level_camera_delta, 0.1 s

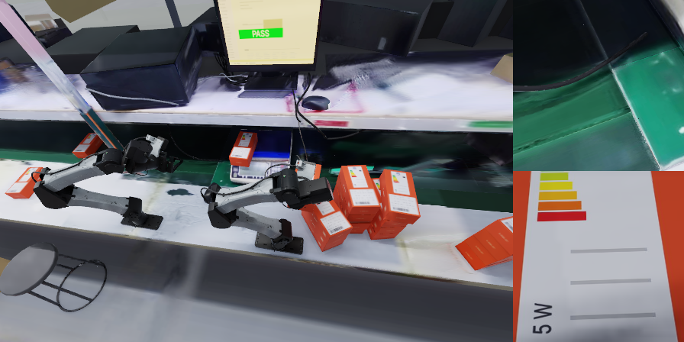R 111 670 462, 27 66 70, 94 -3 -33, 87. L -434 660 645, 41 57 71, 87 -1 -49, 98. Camera 905, -8 77 63, 100 10 0

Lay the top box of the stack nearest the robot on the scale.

R477473516503501502459 L500500500500500500501
